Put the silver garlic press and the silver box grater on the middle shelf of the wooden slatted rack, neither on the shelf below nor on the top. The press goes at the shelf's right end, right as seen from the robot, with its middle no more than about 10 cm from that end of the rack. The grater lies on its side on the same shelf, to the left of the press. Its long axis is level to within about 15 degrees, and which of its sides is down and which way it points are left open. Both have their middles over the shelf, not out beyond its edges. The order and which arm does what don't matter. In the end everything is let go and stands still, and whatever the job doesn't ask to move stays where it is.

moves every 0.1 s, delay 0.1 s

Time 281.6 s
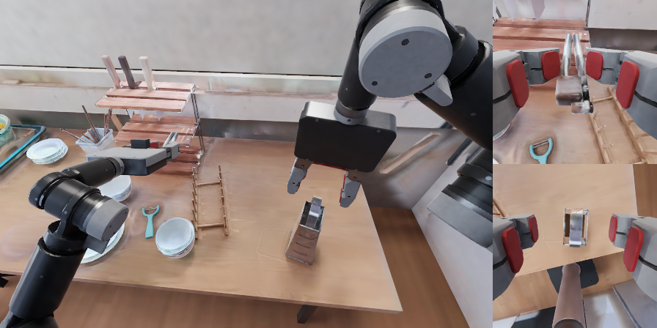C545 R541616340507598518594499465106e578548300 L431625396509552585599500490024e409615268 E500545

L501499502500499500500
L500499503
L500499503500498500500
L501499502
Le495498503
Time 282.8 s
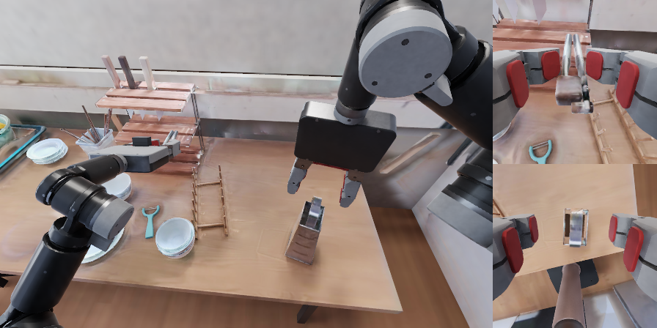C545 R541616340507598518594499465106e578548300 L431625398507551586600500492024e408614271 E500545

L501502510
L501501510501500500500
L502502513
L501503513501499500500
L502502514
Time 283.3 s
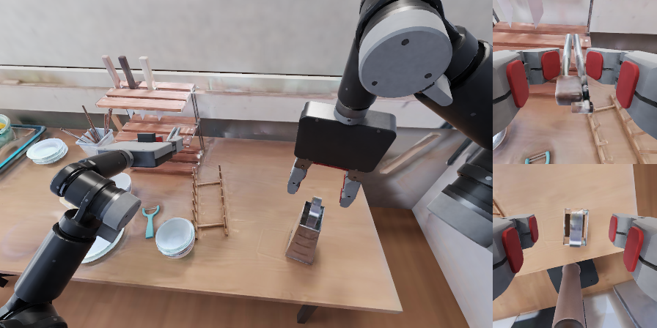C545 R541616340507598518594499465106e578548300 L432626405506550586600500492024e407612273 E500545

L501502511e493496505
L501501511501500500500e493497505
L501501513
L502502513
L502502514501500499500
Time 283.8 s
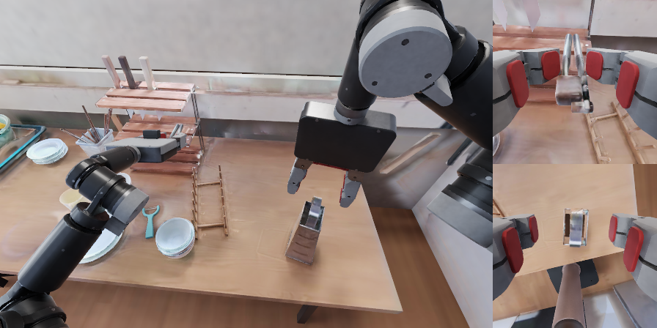C545 R541616340507598518594499465106e578548300 L433627410506549587600501492024e406611275 E500545

L502502511
L501502511
L501502513501500500500
L502502514
L502503513
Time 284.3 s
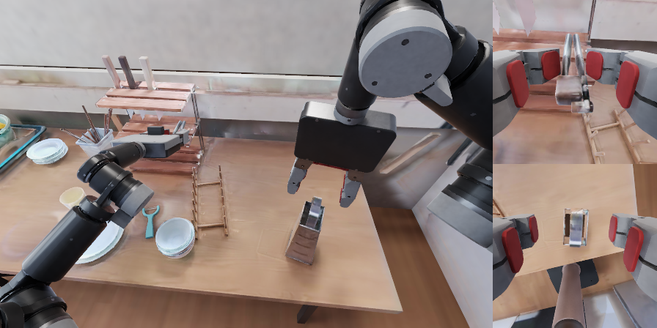C545 R541616340507598518594499465106e578548300 L434629418507548587600500492024e406608278 E500545

L501500511501500500500
L501500511
L502502513
L502502514501500500500
L501502512
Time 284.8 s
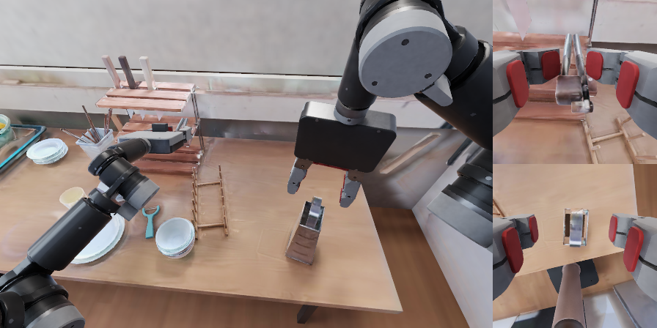C545 R541616340507598518594499465106e578548300 L435630424507547588600500492024e406605281 E500545

L501501511
L501500506
L501500505501500500500
L500502507
L500502508
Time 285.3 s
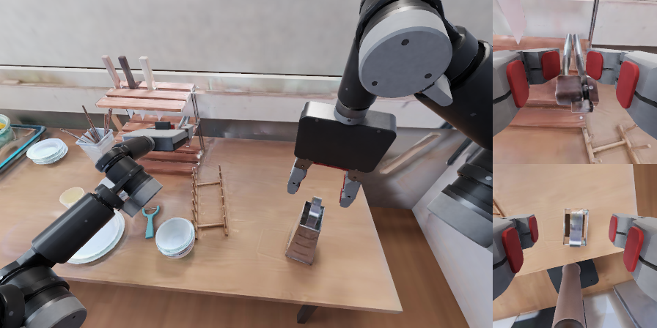C545 R541616340507598518594500465106e578548300 L435632428507546588600500492024e407602284 E500545

L501500508
L501500507
L500500506
L500501505501500500500
L500501505
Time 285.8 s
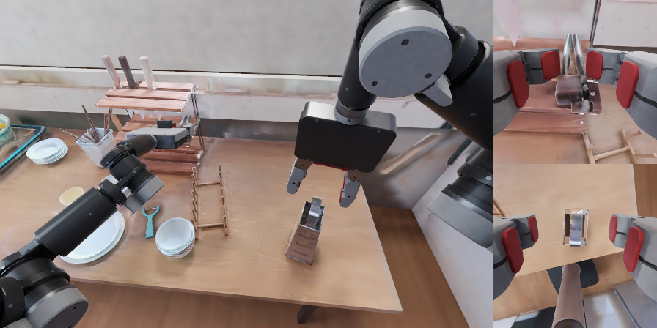C545 R541616340507598518594500465106e578548300 L436632432507545589600500492024e407599286 E500545

L500501504e495496504
L500501504e495495504
L500499503
L500499502
L500501502
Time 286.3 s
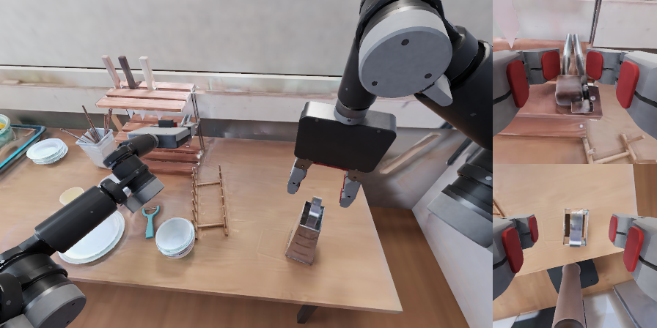C545 R541616340507598518594500465106e578548300 L436633433507545589600500492024e406598287 E500545

L500501503
L499500503
L500500502
L500500502
L500500503
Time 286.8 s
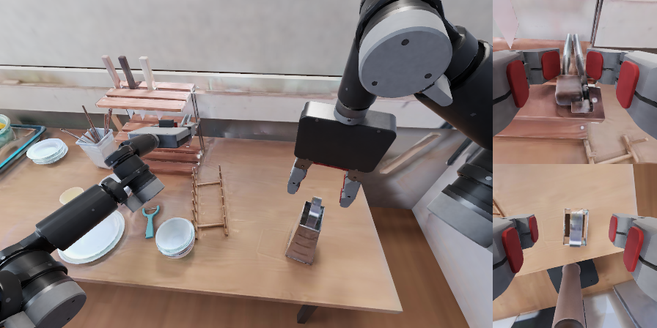C545 R541616340507598518594500465106e578548300 L436634435507545589600500492024e406597288 E500545

L500500503
L500500502
L500500502
L500500503
L499500503
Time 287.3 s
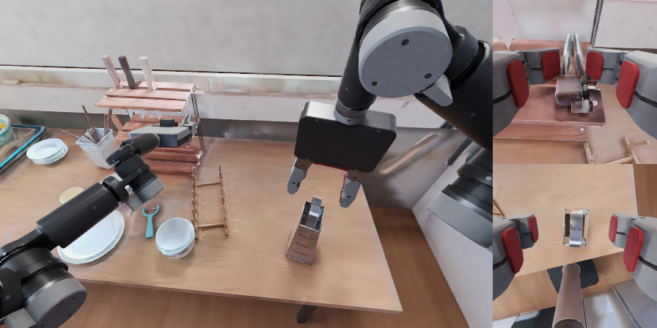C545 R541616340507598518594500465106e578548300 L436634436507545589600500492024e407596288 E500545

L499499502
L500499501
hold
hold
hold
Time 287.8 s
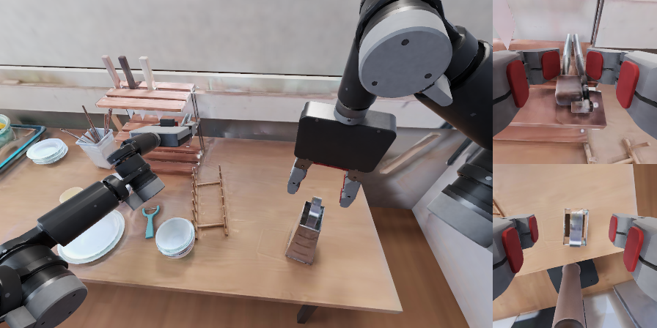C545 R541616340507598518594500465106e578548300 L436634436507545589600500492024e407595289 E500545

hold
L500501500
L500502500
L500502500
L500502500
L500502500
L500502500
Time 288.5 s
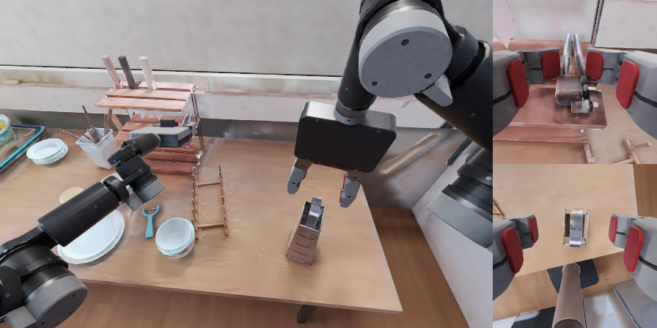C545 R541616340507598518594500465106e578548300 L436635436507545589600500492024e407595289 E500545

L500502500
L500503500
L500503500
L500500500
L500500500
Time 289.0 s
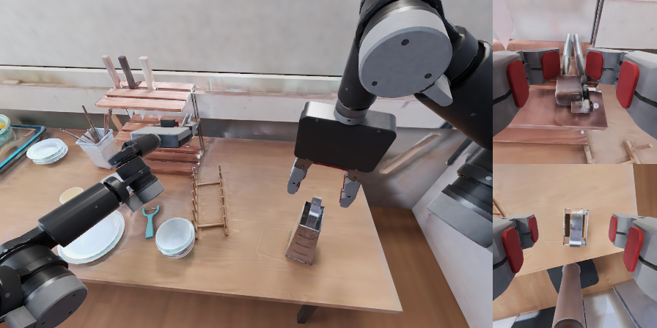C545 R541616340507598518594500465106e578548300 L436635437507545589600500492024e407595289 E500545

hold
hold
L500500500500500500511
L500499500500500500511
L500498499500500500512
L500497498500500500514
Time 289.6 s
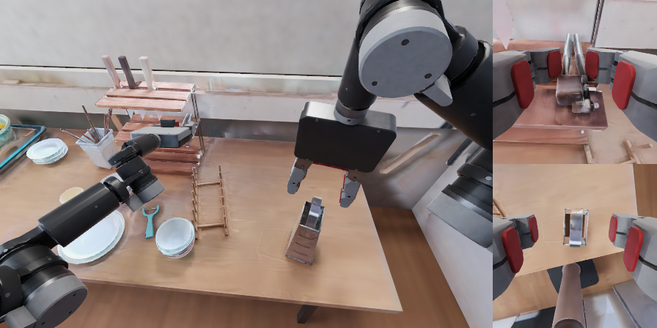C545 R541616340507598518594500465106e578548300 L436635437507545589600500492039e407595289 E500545

L500498498500500500514
L500498498500500500510
L500498499500500500509
L500499500500500500505
L500497499
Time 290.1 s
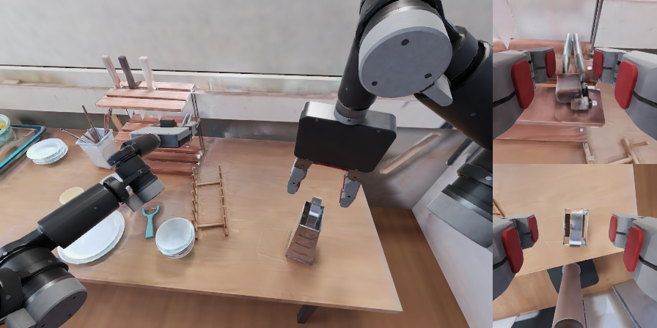C545 R541616340507598518594500465106e578548300 L436634436507545589600500492058e407596288 E500545

L500494498
L499489493
L499485488
L499483480499500500500
L499482474e491512493
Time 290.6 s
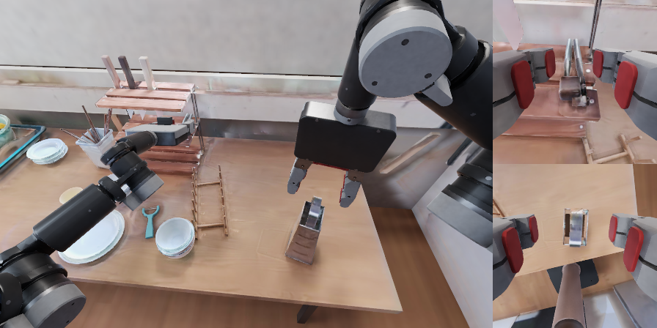C545 R541616340507598518594500465106e578548300 L436628430506546589600501492060e405599286 E500545

L499481469498500499500e490512492
L497481466
L498477464498500500500
L497476462497500500500
L499474464
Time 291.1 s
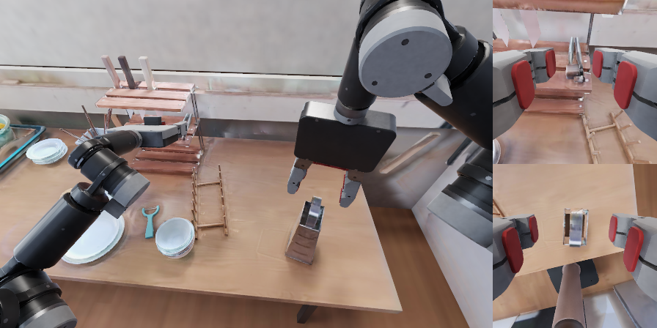C545 R541616340507598518594500465106e578548300 L433617412506549587600500493057e403604283 E500545

L499476466498501500500
L499483476e501496504
L500487486
L500495493
L501498498
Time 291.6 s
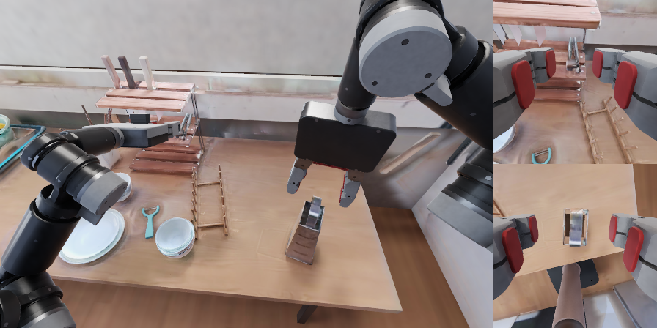C545 R541616340507598518594500465106e578548300 L434609401507551586600500492060e404604283 E500545

hold
hold
hold
hold
hold
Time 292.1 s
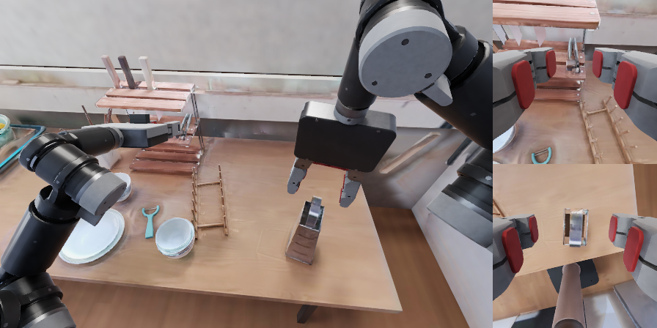C545 R541616340507598518594500465106e578548300 L434609401507551586600500492057e404604283 E500545

hold
hold
hold
hold
hold
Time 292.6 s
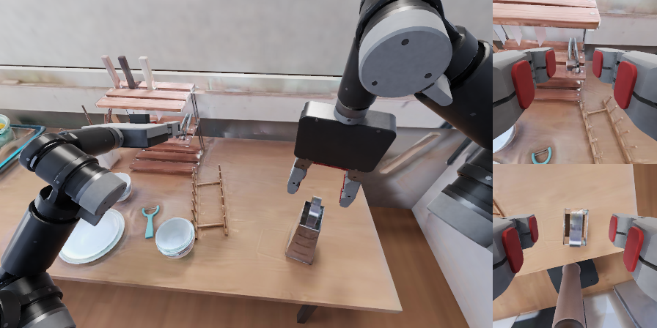C545 R541616340507598518594500465106e578548300 L434609401507551586600500492060e404604283 E500545

hold
hold
hold
hold
hold
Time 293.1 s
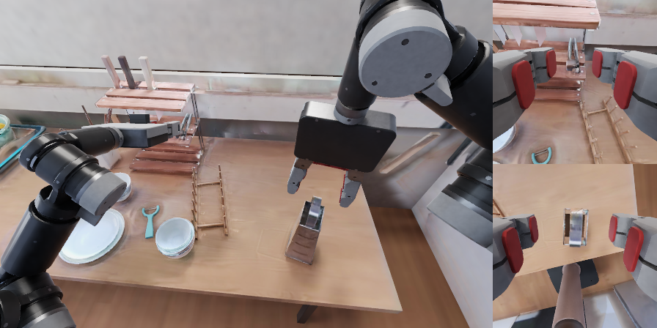C545 R541616340507598518594500465106e578548300 L434609401507551586600500492057e404604283 E500545

hold
hold
hold
hold
hold
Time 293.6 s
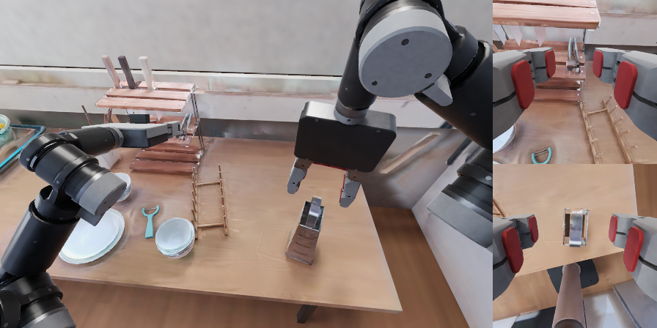C545 R541616340507598518594500465106e578548300 L434609401507551586600500492060e404604283 E500545

hold
hold
hold
hold
hold
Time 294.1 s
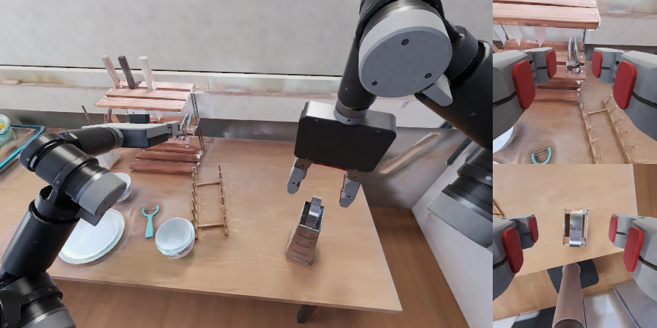C545 R541616340507598518594500465106e578548300 L434609401507551586600500492059e404604283 E500545

hold
hold
hold
hold
hold
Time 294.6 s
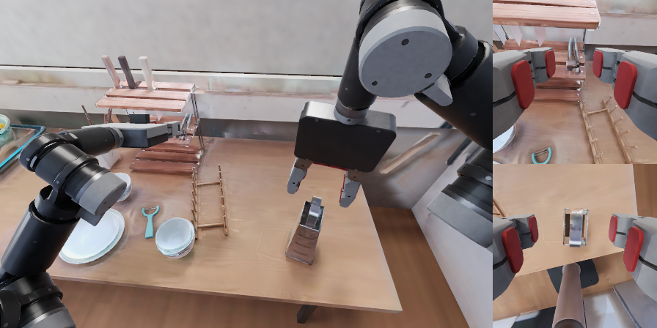C545 R541616340507598518594500465106e578548300 L434609401507551586600500492059e404604283 E500545

hold
hold
hold
hold
hold
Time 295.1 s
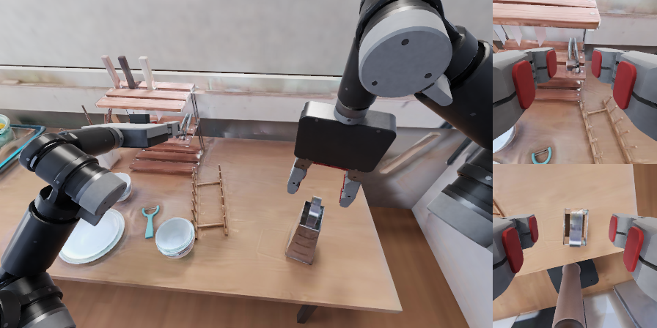C545 R541616340507598518594500465106e578548300 L434609401507551586600500492059e404604283 E500545

hold
hold
hold
hold
hold
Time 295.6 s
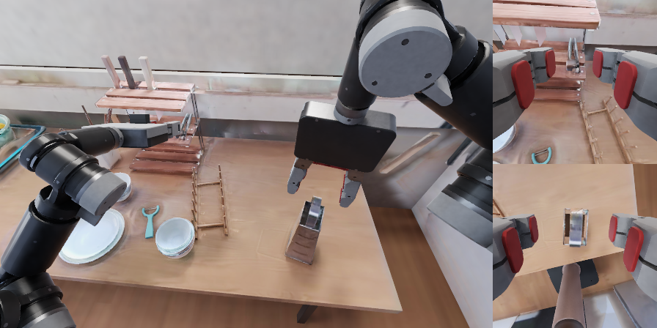C545 R541616340507598518594500465106e578548300 L434609401507551586600500492057e404604283 E500545

hold
hold
hold
hold
hold
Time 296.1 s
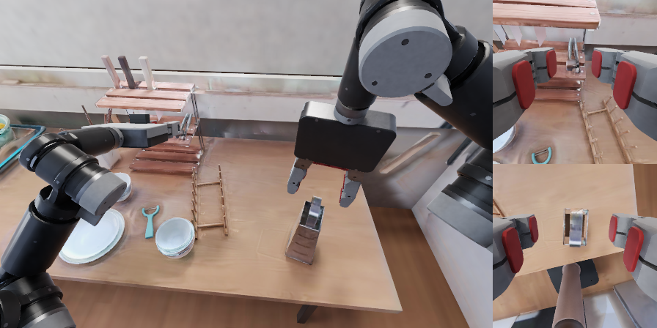C545 R541616340507598518594500465106e578548300 L434609401507551586600500492058e404604283 E500545

hold
hold
hold
hold
hold
